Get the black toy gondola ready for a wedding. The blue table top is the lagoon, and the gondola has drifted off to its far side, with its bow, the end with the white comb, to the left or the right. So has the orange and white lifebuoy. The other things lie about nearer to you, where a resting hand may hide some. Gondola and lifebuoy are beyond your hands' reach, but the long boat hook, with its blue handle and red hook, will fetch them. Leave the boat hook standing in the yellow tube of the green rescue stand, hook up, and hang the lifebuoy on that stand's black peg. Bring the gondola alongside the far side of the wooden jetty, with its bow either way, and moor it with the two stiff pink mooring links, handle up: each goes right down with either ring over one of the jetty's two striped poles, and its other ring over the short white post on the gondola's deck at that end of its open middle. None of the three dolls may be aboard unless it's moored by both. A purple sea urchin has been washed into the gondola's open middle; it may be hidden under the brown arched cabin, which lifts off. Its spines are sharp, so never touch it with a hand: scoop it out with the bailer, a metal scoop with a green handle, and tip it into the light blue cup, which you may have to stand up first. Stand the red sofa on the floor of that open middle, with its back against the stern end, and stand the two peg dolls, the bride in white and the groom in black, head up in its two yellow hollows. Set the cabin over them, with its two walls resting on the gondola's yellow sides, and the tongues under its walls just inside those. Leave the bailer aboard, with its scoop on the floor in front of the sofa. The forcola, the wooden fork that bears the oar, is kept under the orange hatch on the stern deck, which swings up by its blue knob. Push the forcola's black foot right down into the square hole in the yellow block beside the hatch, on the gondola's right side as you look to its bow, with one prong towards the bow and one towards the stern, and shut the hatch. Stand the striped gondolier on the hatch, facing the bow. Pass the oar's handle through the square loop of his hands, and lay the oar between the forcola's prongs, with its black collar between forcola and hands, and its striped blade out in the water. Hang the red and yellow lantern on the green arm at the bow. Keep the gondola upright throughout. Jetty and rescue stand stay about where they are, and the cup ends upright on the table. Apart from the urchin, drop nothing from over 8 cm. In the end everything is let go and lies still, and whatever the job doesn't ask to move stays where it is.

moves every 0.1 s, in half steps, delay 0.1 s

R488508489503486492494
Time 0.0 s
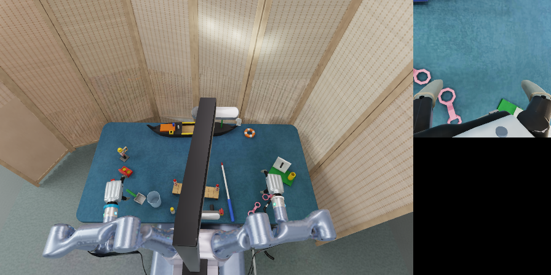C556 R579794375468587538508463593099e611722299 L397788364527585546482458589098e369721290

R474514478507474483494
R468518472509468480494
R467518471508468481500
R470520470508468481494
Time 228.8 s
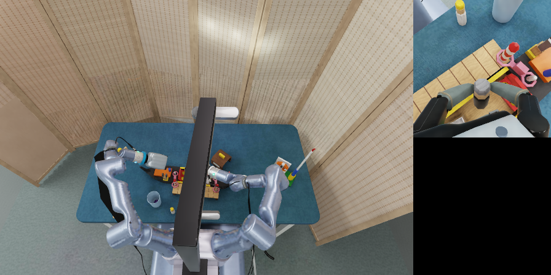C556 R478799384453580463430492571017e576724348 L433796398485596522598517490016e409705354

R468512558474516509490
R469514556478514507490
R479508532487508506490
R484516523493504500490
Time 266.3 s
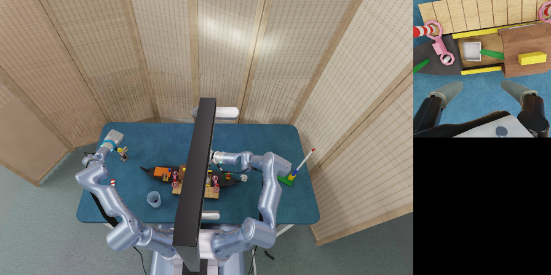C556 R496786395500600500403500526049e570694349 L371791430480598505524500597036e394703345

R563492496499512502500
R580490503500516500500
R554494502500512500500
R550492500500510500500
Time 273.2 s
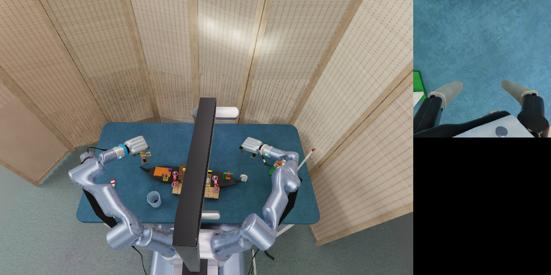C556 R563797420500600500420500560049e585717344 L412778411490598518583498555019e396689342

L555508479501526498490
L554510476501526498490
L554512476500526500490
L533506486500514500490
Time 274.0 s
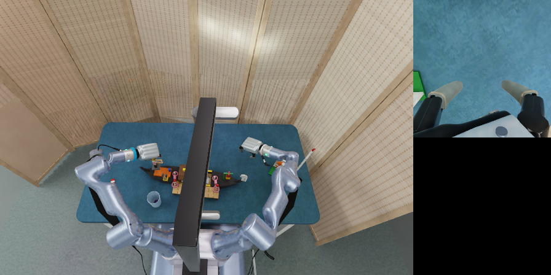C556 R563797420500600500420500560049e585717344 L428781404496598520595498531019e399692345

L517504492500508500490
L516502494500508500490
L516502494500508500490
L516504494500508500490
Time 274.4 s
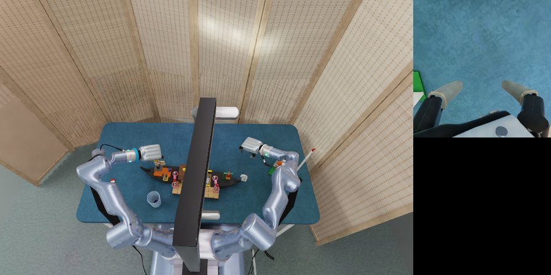C556 R563797420500600500420500560049e585717344 L431781403497598521596497526019e400692346

L516504494500508500490
L512502496
L507500497
hold
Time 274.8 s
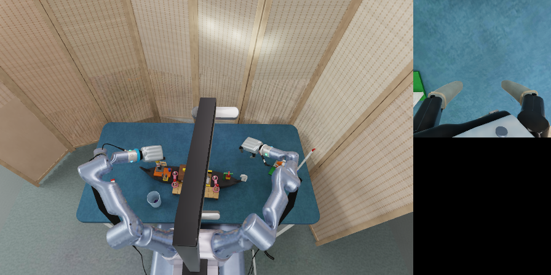C556 R563797420500600500420500560049e585717344 L433782402498598521597497523019e401693347

hold
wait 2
L502514501
L502526501
L500528500
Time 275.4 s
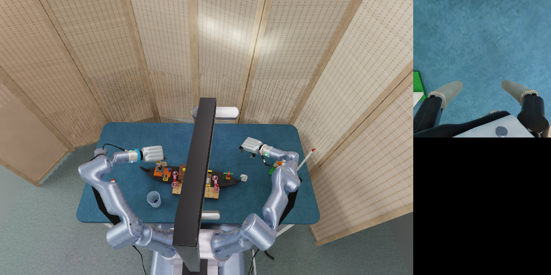C556 R563797420500600500420500560049e585717344 L434783402498598521597497522019e401694347

L500522500
L499518502
L499516502
L499514502
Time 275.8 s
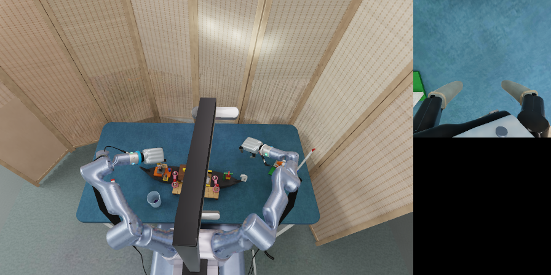C556 R563797420500600500420500560049e585717344 L434787401498598521597497522019e400697348

L499510502
L499512502
L499514502
L499512502
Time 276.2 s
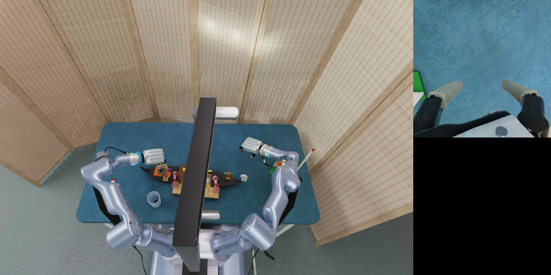C556 R563797420500600500420500560049e585717344 L434790401498598521597497522019e400699348

L499506502
hold
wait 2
L499502502500500500530
L499502502500500500530
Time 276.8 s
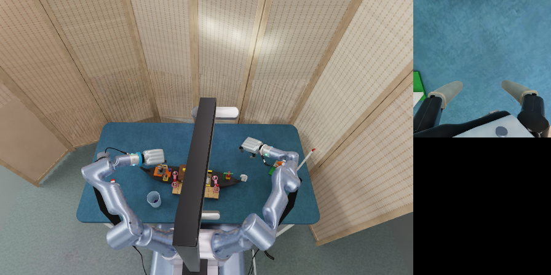C556 R563797420500600500420500560050e585717344 L434790402498598521597497522019e400700348

L498502499500500500521
L498502499500500500506
hold
hold
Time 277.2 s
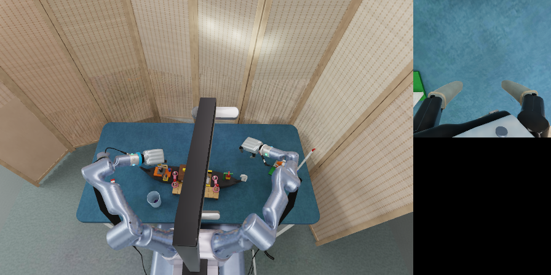C556 R563797420500600500420500560050e585717344 L434791402498598521597497522039e400700348

hold
L501482498
L501464496
L499440494
L498426492
L482450495500484500500
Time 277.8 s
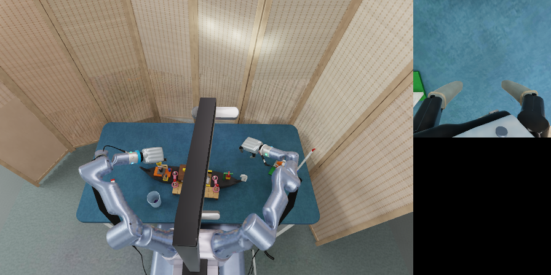C556 R563797420500600500420500560050e585717344 L434783401498598521597497522039e400694347

L462482496499468502500
L450504493496460502500
L450502495497460501500
L453504495497460498500
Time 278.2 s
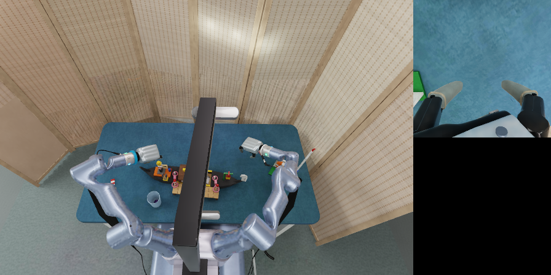C556 R563797420500600500420500560050e585717344 L427779400494598520591497541039e398685341

L456504494497460498500
L457504493497460498500
L457506493497460498500
L458508491498460499496
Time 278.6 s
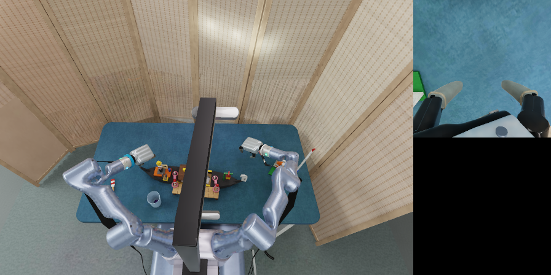C556 R563797420500600500420500560050e585717344 L419780399490598516576497565039e396681337

L461508490498460499500
L462508489497458498500
L462510489498458496500
L463512487496460495500
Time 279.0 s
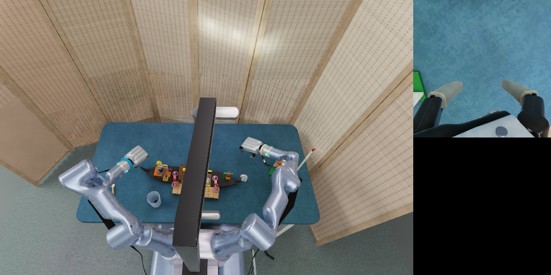C556 R563797420500600500420500560050e585717344 L410781397486598512556498583039e394680335

L465514488496460495500
L467514488498460496500
L471514485499460497500
L471514485499462497500
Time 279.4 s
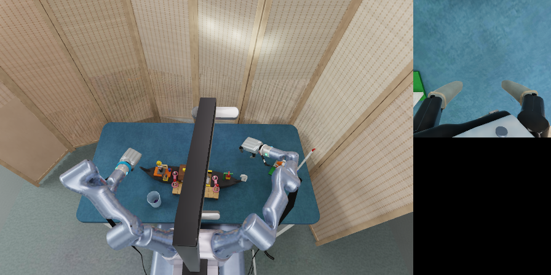C556 R563797420500600500420500560050e585717344 L403784395485599507530498595039e395681336

L473516487498462496500
L473516487499460497500
L474518485499460497500
L474520485499462497500e507526519
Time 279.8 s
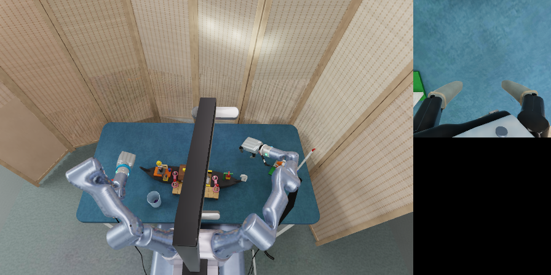C556 R563797420500600500420500560050e585717344 L396787392485599502503498600039e397685340

L472518484499462497500e505526518
L473520482501460496495
L472522481499462497495
L475520483499462497500
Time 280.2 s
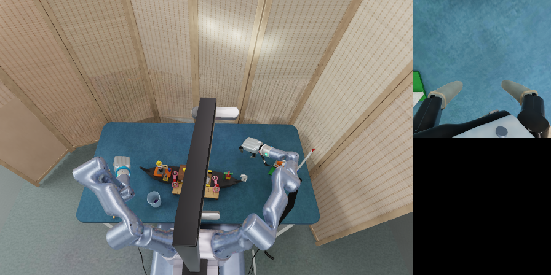C556 R563797420500600500420500560050e585717344 L390791389487599498475498597037e398690344

L475518483501462498500
L477520484501462498500
L477522484501462498500
L478522483501462498500
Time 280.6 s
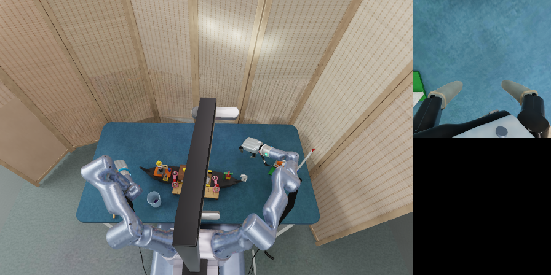C556 R563797420500600500420500560050e585717344 L385795385489599495450499587035e402695348

L479522481499462497500
L479522481501460498500
L479522481501462498500
L480524479501462498495
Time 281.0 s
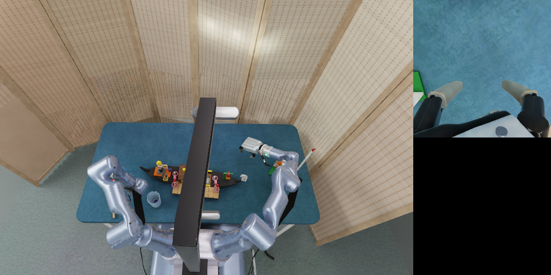C556 R563797420500600500420500560050e585717344 L380799382492599493428499570035e404700351

L477524480501462498495
L478524478501460498500
L480524477501460498500
L481524478501462498500
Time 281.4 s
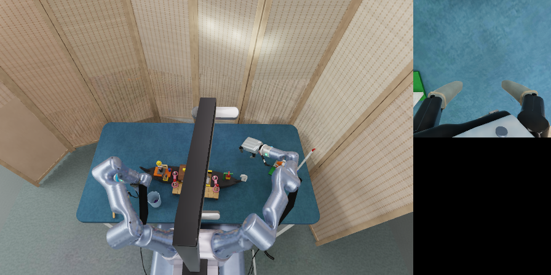C556 R563797420500600500420500560050e585717344 L376804378495600492412499547030e406705352

L481524478501462498500
L482524476503460499500
L482526476503460499500
L483526474501460498500e493540496
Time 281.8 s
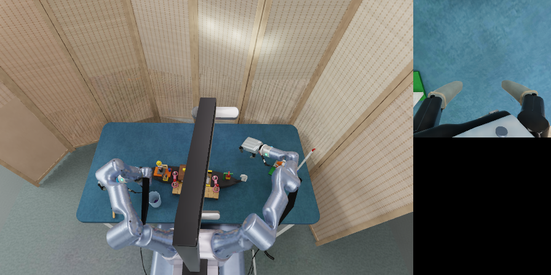C556 R563797420500600500420500560050e585717344 L372808374497600493402499522030e406711353

L482524476501460498500e492540494
L490516483501476498500
L493514486503480499500
L490514486502478501500
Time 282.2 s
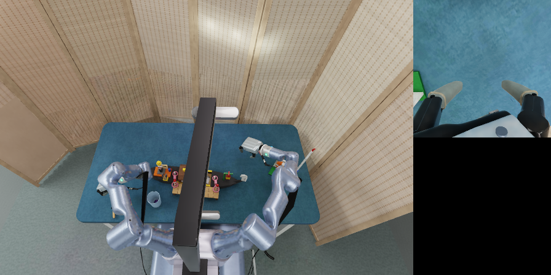C556 R563797420500600500420500560050e585717344 L369812370500600493400500500030e405718352

L490516483500476500500
L495510489500486500500
L496508492500488500500
L496508492502488501500
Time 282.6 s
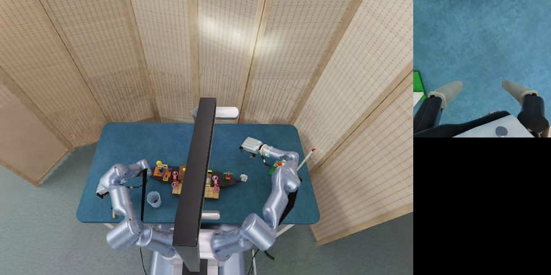C556 R563797420500600500420500560050e585717344 L367815368501600494401500487030e406721352

L494508491503486499500
L495508489501486498500
L494508491500484500500
L496508492500488500500
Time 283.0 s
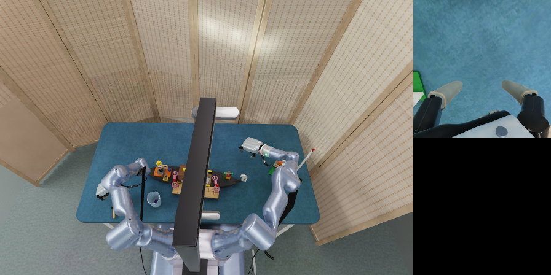C556 R563797420500600500420500560050e585717344 L366816366501600495403500478030e406724352

L498504496
hold
hold
hold
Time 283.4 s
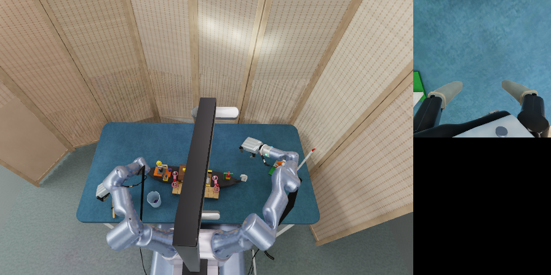C556 R563797420500600500420500560050e585717344 L366817365502600495403500474030e407726351

L502524501
L503548499
L504554498
L501546498
L499534502
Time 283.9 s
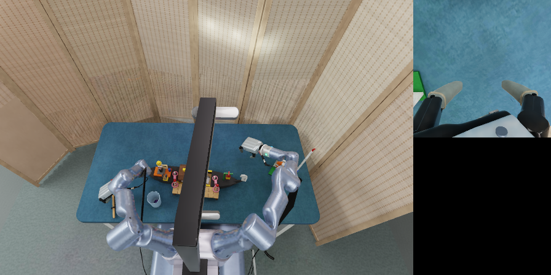C556 R563797420500600500420500560050e585717344 L366825365502600495404501473030e411733350

L500530500
L500514500
L500504500
hold
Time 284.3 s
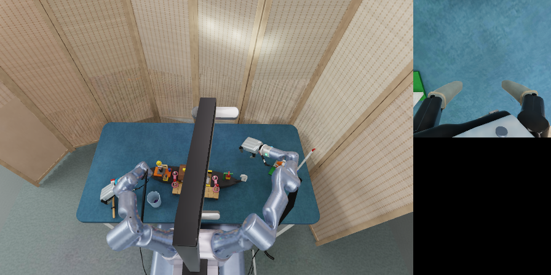C556 R563797420500600500420500560050e585717344 L367830365502600495404501473030e414739349

hold
hold
L497498501499502502472
L497498501499502502472
L499500502500502500494
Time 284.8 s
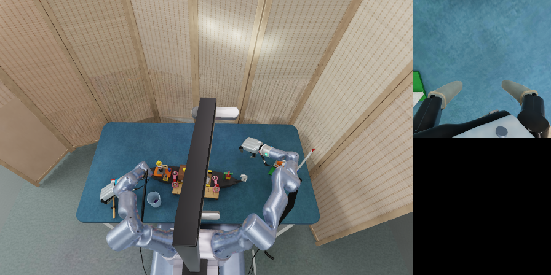C556 R563797420500600500420500560050e585717344 L366829365502600495403500474010e414739349

L500500500500500500494
L499500502502500501494
L499486502
L500472500
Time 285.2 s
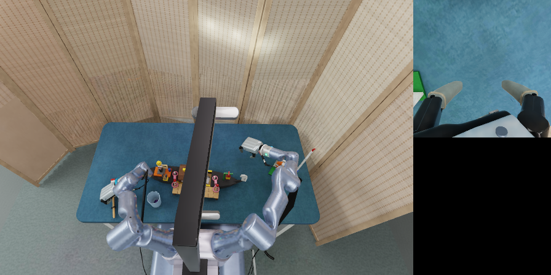C556 R563797420500600500420500560050e585717344 L366829365501600495403500474010e413737349

L497450501
L501440503
L501458503
L501484503
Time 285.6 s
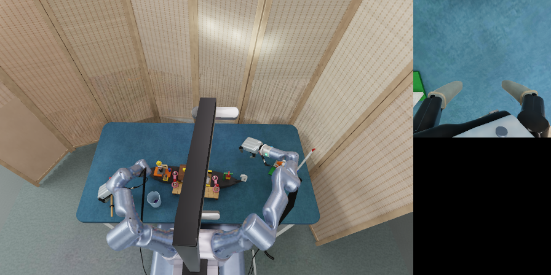C556 R563797420500600500420500560050e585717344 L366820365501600495403500474010e409729351

hold
hold
hold
L502496508501516498494
L502490516503532499494
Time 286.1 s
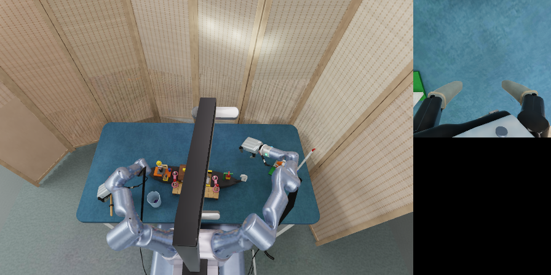C556 R563797420500600500420500560050e585717344 L367819365501600495403500476010e408727351

L500484522502538501494
L500484522502538501494
L503484524502540501494
L503482524502540501494
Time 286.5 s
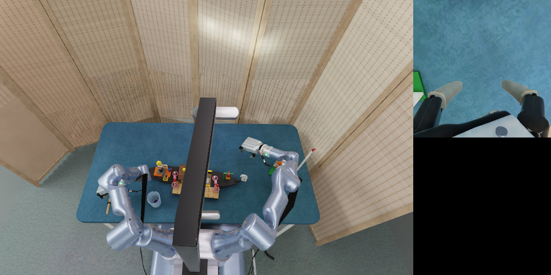C556 R563797420500600500420500560050e585717344 L367817369500600497400500501010e404720351

L507482526503540499494
L508480524503538499494
L510480521503538499494
L512480522503540499494
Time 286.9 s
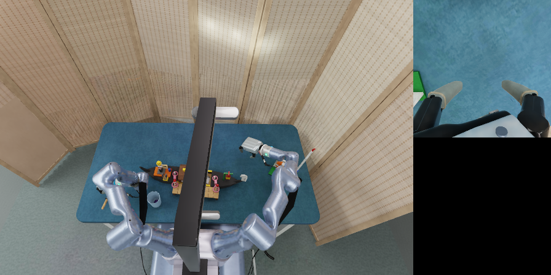C556 R563797420500600500420500560050e585717344 L369813374500600499404500528010e402714350

L513480521502540501494
L514480519502538501494e476480486
L518480517501538498494e473480482
L516480516504538498494
